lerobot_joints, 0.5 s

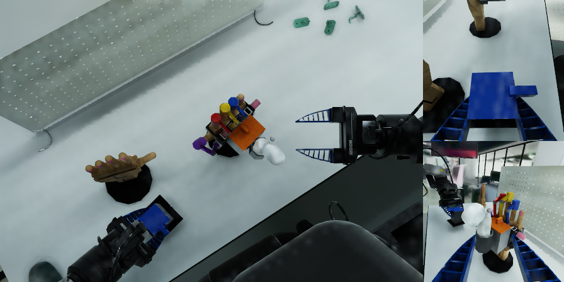R joints 23 -35 -16 -88 46 -81 -31, 242 -252 204, 52 85 -3, 85 -51 14, 57. L joints 8 39 -9 -107 -95 -62 -11, 262 121 77, 18 -78 -60, -97 -23 0, 52. Camera 189 9 1055, 17 -10 -98, -53 -85 0
{"right_j1.pos": 22.6, "right_j2.pos": -34.8, "right_j3.pos": -15.7, "right_j4.pos": -87.6, "right_j5.pos": 45.7, "right_j6.pos": -81.4, "right_j7.pos": -31.1, "right_grip.pos": 55, "left_j1.pos": 7.9, "left_j2.pos": 38.9, "left_j3.pos": -9.4, "left_j4.pos": -107.0, "left_j5.pos": -95.3, "left_j6.pos": -61.9, "left_j7.pos": -10.5, "left_grip.pos": 51}

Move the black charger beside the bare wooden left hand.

{"right_j1.pos": 16.7, "right_j2.pos": -42.8, "right_j3.pos": -4.0, "right_j4.pos": -86.8, "right_j5.pos": 44.3, "right_j6.pos": -77.5, "right_j7.pos": -25.0, "right_grip.pos": 55, "left_j1.pos": 0.8, "left_j2.pos": 45.2, "left_j3.pos": 0.4, "left_j4.pos": -82.7, "left_j5.pos": -81.7, "left_j6.pos": -71.7, "left_j7.pos": 5.8, "left_grip.pos": 41}
